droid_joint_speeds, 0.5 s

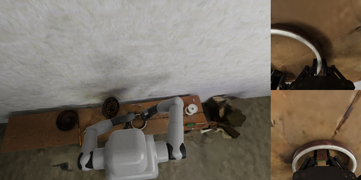R joints 76 17 -142 -85 -141 -24 -18, 296 -118 20, -3 9 -100, -92 -40 -1, 17. L joints -36 12 84 -74 82 -45 -56, 307 -7 21, 12 -6 -99, 51 86 0, 11. Camera 43 -36 1393, 39 -3 -92, -10 -100 -1

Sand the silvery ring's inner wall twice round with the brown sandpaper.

[0.00, 0.00, 0.01, -0.01, 0.02, -0.04, 0.02, 1.00, 0.28, 0.03, -0.23, -0.16, -0.17, 0.54, -0.44, 1.00]
